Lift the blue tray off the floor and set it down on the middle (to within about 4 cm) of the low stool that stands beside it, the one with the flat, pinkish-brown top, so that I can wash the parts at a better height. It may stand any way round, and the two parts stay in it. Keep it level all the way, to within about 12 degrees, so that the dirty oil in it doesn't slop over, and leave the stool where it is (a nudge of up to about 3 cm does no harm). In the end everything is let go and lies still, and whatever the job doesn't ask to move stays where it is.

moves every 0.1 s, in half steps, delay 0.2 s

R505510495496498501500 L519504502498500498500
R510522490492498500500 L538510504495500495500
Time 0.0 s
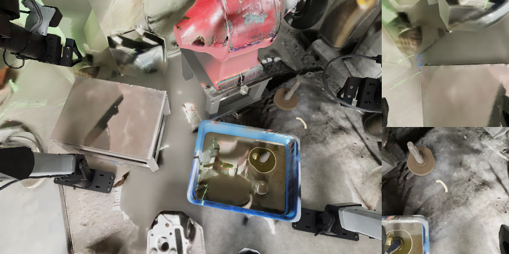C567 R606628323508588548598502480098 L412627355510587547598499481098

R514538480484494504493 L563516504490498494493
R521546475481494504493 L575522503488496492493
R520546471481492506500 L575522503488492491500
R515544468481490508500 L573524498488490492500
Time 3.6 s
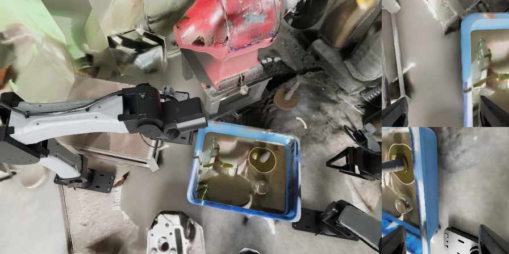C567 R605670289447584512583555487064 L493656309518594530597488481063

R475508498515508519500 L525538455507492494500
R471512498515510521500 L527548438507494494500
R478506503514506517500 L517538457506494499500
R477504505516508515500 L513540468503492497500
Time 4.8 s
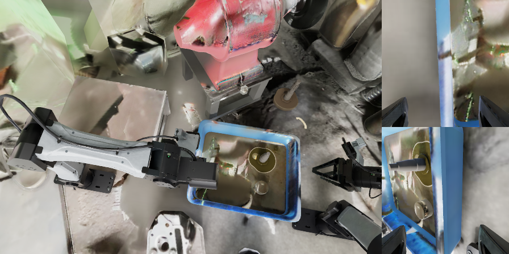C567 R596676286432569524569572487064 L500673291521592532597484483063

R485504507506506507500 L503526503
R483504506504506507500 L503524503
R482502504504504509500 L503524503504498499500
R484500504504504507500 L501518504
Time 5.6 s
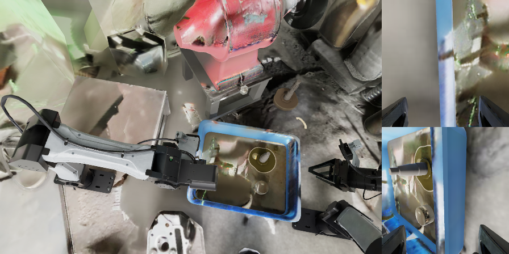C567 R594678287431567528567573488064 L501678291521592533597484483063

R493498504 L500504502
R493498504 L500504502
R492498502 L500504502
R492498502 L500504502
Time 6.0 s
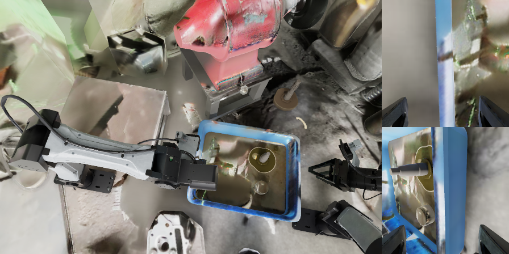C567 R594677287431567528567574488064 L501678291521592533597484483063

R495498503 L500504502
R495498503 L500504502
R495498503 L500504502
R495498503 L500504500
R495498503 L500504500
R495498503
R495498503
R497500503
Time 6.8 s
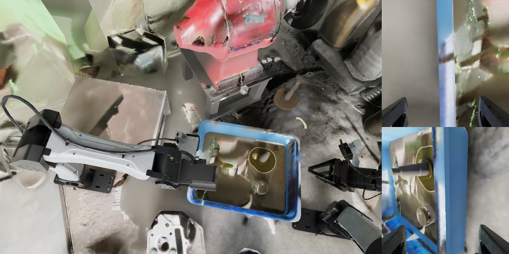C567 R594677287431566528566574488064 L501678291521592534597484484063

hold
hold
hold
R492508502 L504510501
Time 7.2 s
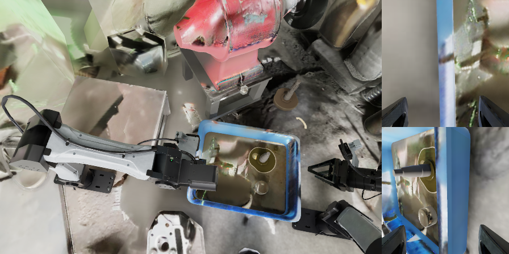C567 R593677288430565529565575488064 L501678291521592534597484484063

R488516503 L509520504
R477526505498502498500 L510536510
R471530509 L509542514
R476520503493506504500 L505532513
R478516503487508507500 L504526516
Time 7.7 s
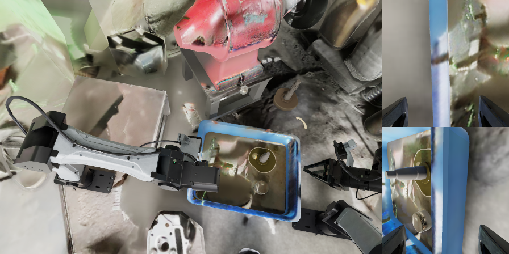C567 R591681289432566530568573493064 L503682291522591534597482484063

R479516507491506504500 L504522519
R479514505493506504500 L503524522
R482512500491506504500 L500522518
R488508501493506504500 L500516516
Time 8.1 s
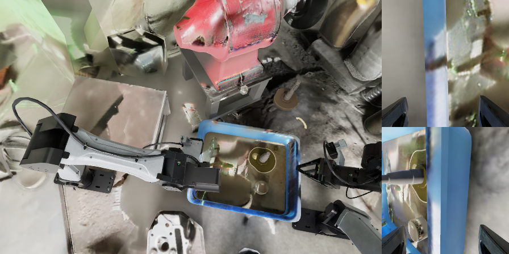C567 R588685290432567530568573491064 L504687292522591534597482484063

R488508503495504503484 L501514514500504502484
R486508503497504503484 L502514516500504502484
R486508501497502503493 L500516516499502504493
R488506501495504503500 L500514516
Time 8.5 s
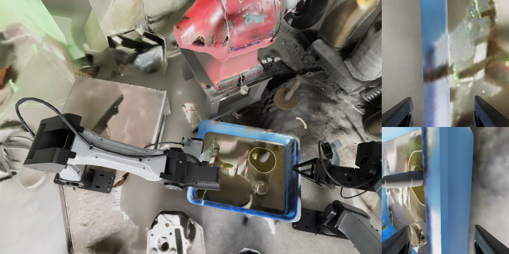C567 R586686291431566530567574490051 L505690293523591535597482484051

R492504500495502503460 L501510512498502502460
R496502499497502503460 L500504508498502500460
R498500500498502500476 L497502507498502502476
R500502500498502498484 L500500508498502500483
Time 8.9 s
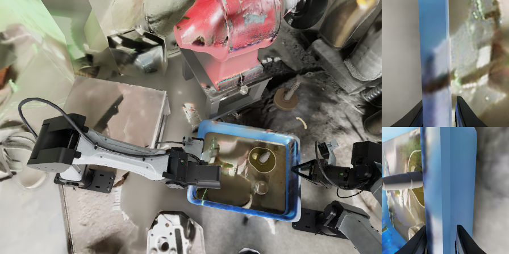C567 R584687291431566530566575489021 L505692294522591535597483484021

R500502500498502498484 L502500508498502500483
R500502500498502498484 L500502508498502500483
L500502508
L500502508
L500502508
L500502508
L500502508
L500500508
L500502508
L500502508
R500492508502500502490 L503490512504500499490
R498480517509500504490 L504478518509498496490
R498468525514500507490 L505462530513498493490
R495456534517500511490 L507448539518496490490
R495438540521498512490 L509428547522494487490
R494420546526498515490 L509406555525494484490
R494400546528498514490 L511384557525494482490
R494378546530498514490 L513362557526494480490
R495380550532498513490 L513364557526494480490
